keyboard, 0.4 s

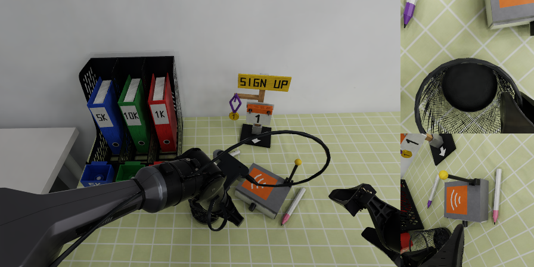R 267 425 168, -22 74 63, 65 59 -47, 97. L 19 509 228, 16 97 19, 71 2 -71, 5. Camera 591, -3 74 67, 100 5 0

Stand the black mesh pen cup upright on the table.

R> x1 L> a1 z14
